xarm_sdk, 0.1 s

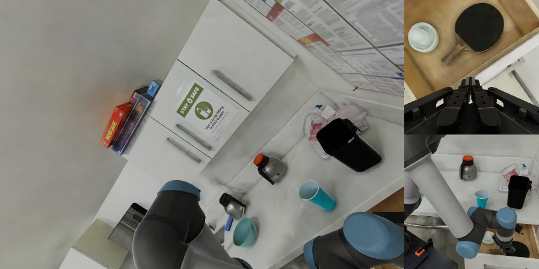R 310 -435 17, 23 4 -97, -13 -99 -7, 1. Camera 24 -656 687, 66 75 -8, 39 -43 -82
arm.set_servo_cartesian([310.1, -435.4, 17.2, -175.8, -12.7, -8.3])
arm.set_gripper_position(12)

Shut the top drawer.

arm.set_servo_cartesian([277.6, -455.0, 4.9, -177.4, -18.6, 11.8])
arm.set_gripper_position(0)
